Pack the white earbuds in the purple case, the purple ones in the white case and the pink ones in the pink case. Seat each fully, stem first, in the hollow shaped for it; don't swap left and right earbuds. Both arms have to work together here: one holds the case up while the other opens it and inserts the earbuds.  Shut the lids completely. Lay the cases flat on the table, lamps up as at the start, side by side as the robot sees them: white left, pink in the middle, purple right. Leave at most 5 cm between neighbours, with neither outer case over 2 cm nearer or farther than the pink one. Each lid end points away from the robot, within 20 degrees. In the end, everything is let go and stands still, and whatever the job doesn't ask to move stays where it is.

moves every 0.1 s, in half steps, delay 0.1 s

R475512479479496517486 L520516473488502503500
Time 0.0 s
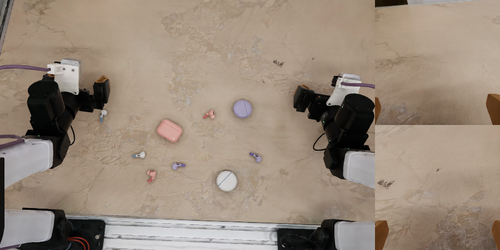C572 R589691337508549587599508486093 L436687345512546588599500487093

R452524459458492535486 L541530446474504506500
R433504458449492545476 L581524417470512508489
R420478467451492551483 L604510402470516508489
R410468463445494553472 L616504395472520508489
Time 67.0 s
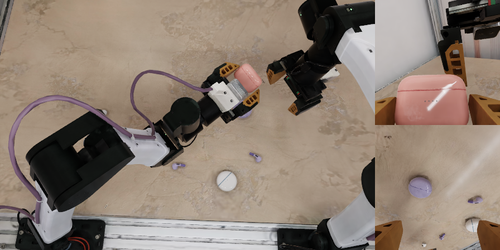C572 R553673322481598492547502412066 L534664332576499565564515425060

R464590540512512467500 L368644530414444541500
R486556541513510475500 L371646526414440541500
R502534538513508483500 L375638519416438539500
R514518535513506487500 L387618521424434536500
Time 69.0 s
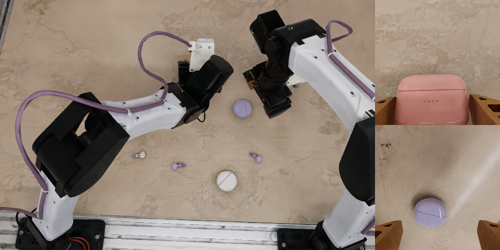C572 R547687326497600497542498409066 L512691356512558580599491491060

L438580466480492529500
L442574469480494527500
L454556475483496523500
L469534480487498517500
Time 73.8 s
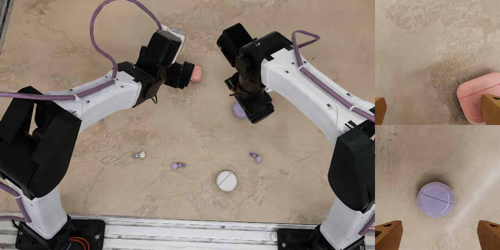C572 R538688324510599506549501413066 L490692357519575563594505465082

R500538508503504490500 L510436541525502485500
R502542508503504490500 L512436539527500484500
R504542506503504490500 L514434537527500484500
R504538508501504490500 L514434537527498484500
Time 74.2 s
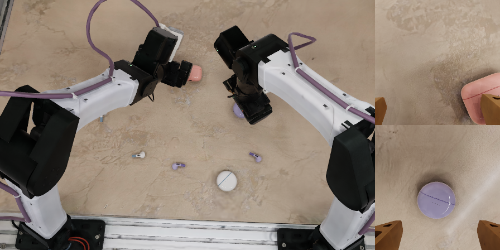C572 R538689324511599507549500413066 L489692358521576562593504463082

R503534510504504492500 L514436537525498487500
R503530510504504492500 L512436537525498487500
R503528510504504492500 L512438535525498487500
R503528510504504492500 L512444531523498487500
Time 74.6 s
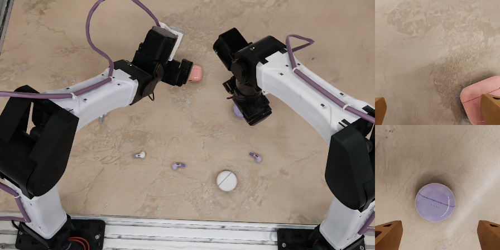C572 R538690324512599506549500413066 L490691359522574564593504463082

R502526508504504492500 L511456525519498489500
R502524506504504494500 L509476518512498493500
R502514504 L504492508506498498500
R502504504
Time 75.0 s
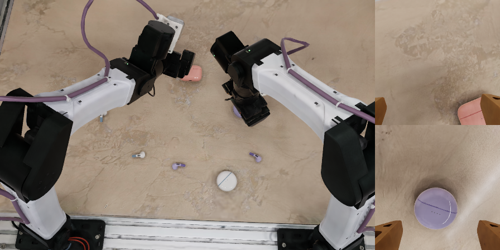C572 R538693325515599507548499412066 L492684363526567570593502464082

R500500504 L500504502
L498506500
L498508498
L498508498
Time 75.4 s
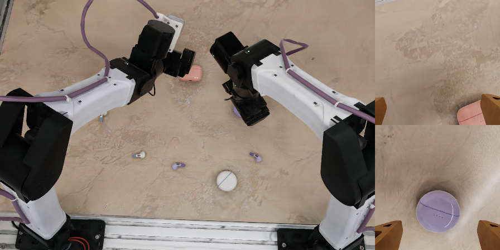C572 R538693325516598508547500412066 L492683363526566571593502464082

L498508498
L498508498
L498508498
L498508498
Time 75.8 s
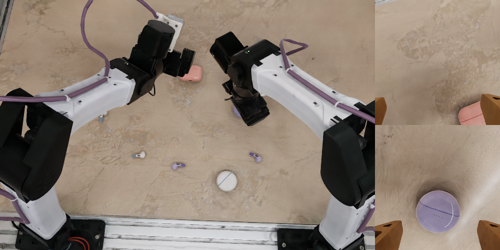C572 R538693325516598508547500412066 L491683363525566571593502465082

L500506498
L500506498
L500506500
L500506500
L500506498
L500504500
L500504500
L500504500
R498516504500498502496 L500504500
R495532510500496502500 L500504500
R496546508 L500504500
R498548506 L500504498
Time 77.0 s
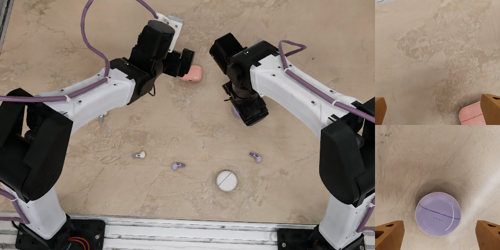C572 R538696326516598508547499412063 L491683363525566571594503465082

R498532504 L500504498
R496518508 L500504500
R496512508502496504500 L500504500
R496510506 L500504500
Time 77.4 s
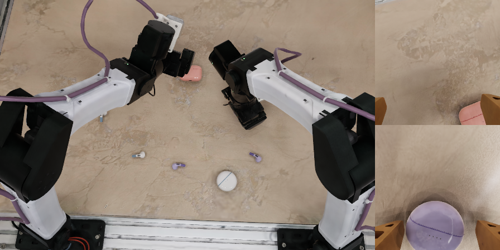C572 R539701325516598507547498412063 L491683363525566571594503465082

R498508504 L500504498
R498506504 L500504500
R498504504
R500504504500498502494
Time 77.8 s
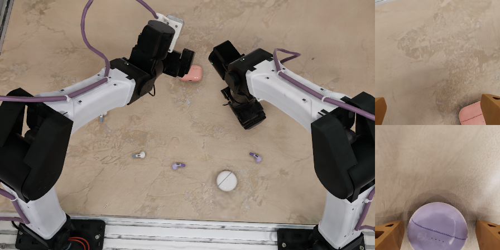C572 R539702325516598508547499412063 L491684363525566571594503465082

R500504502500498502494
R500502500500500502488
R498500500500500502488
R500500498498500500488
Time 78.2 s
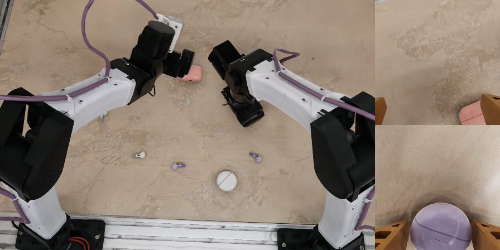C572 R538702326515598509548500412051 L491684363525566571594503465082

R502500496498500500488
R502500494496500500494
R502500492496500500494
R503494490496500498494
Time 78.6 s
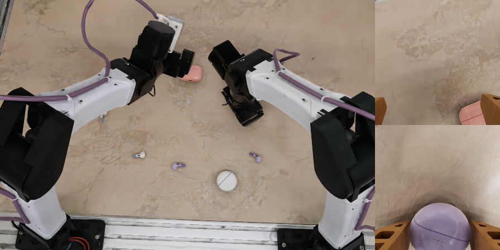C572 R538702326515598509549500413049 L491684363525566571594503465082

R503488490494500498504
R502478492496500500500
R500468496
R500468496
R500468498
R498472504
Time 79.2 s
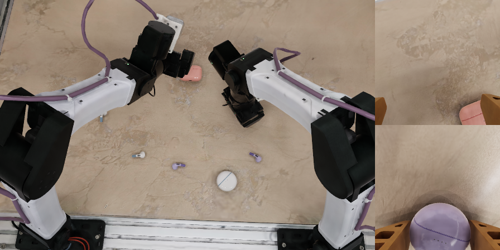C572 R538702325515599506549498413049 L491684363525566570594503465082

R496472508
R497472510
R497472510506500502500
R497476510506500502500
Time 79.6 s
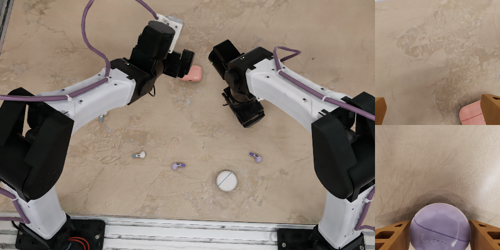C572 R538701325515599505549497413049 L491684363525567570594503465082

R500482504
R500484506
R498484506
R498486506
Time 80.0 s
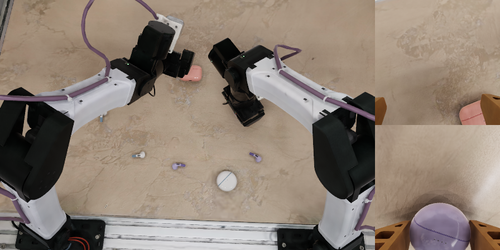C572 R538700325515599505549497413049 L491684363525567570594503465082

R500490504
R502496502
hold
R502504500
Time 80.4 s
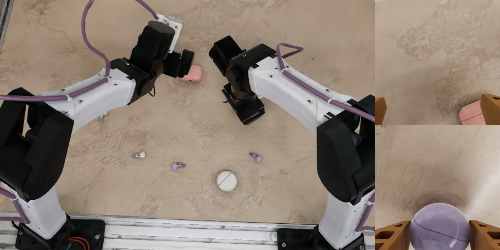C572 R538698325514599507549500413049 L491684363525566570594503465082

R502504500
R502504500
R502504500
R502504500
R502504500
R502504500
R502504500
R502504500
R502504500
R500504500
R496504504500472500500
R492504508500444502500
R494506508500420502500
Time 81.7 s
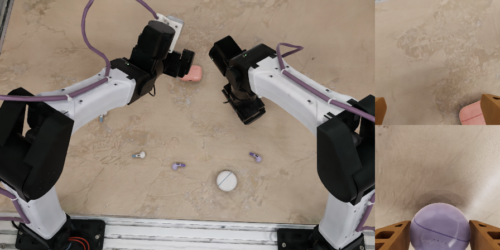C572 R538698326515599508554499416049 L491684363525566571594503465082

R492502508502410502500
R492496508504414504500
R491494511506420506500
R491498513506440508500
